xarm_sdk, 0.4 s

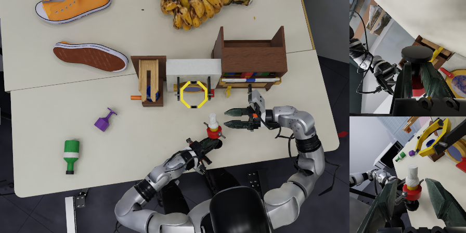R 280 -81 186, 23 94 -25, 71 -34 -62, 46. L 232 -41 100, 36 -90 -24, 68 43 -60, 14. Camera 140 118 1106, 19 -4 -98, -21 -98 0
right.set_servo_cartesian([279.8, -81.0, 186.0, -112.3, -48.3, 3.4])
right.set_gripper_position(480)
left.set_servo_cartesian([232.1, -41.3, 100.1, -112.0, 49.8, -175.4])
left.set_gripper_position(146)

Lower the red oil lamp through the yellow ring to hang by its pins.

right.set_servo_cartesian([280.0, -80.9, 186.2, -112.3, -48.4, 3.4])
right.set_gripper_position(492)
left.set_servo_cartesian([230.8, -43.1, 104.0, -110.7, 50.0, -174.9])
left.set_gripper_position(0)
